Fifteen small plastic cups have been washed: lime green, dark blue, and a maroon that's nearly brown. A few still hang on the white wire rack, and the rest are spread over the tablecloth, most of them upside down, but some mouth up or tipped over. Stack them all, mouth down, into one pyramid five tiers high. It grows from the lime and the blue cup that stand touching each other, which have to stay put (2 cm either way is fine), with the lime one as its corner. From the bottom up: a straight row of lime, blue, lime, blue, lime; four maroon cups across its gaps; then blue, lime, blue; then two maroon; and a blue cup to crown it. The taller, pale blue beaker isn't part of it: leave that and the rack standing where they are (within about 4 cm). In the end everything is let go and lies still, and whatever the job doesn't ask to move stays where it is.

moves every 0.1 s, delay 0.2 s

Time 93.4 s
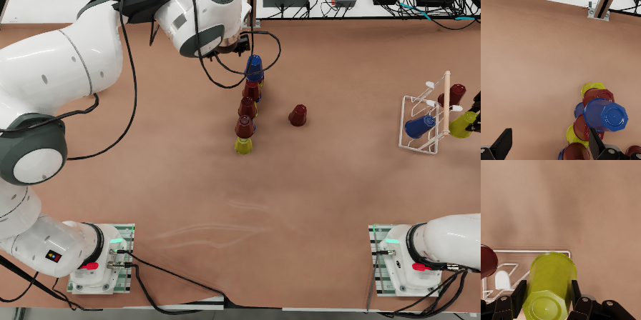C571 R681715356506600499475501403055e650595251 L486693404495595532598499518088e404609301

R424454513501494500490 L397519455495489494500
R412475516500490500490 L398518456496488494500
R408488518498486500490 L399517457496488493500
R408496518498484500490 L401517458496488493500
R410500520497484500490 L402516459497488493500
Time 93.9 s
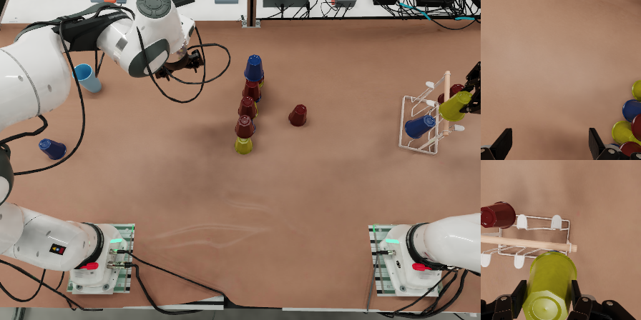C571 R656690360504600501487502401055e648597241 L447702392494597522594498533088e389598282

R411504523497484500490 L403516459497487493500
R411507525496483500490 L405516460497487493500
R410509527496483500490 L407516460498487493500
R409510529496482501490 L409516460498487492500
R408510531496481501490 L411516460498487492500
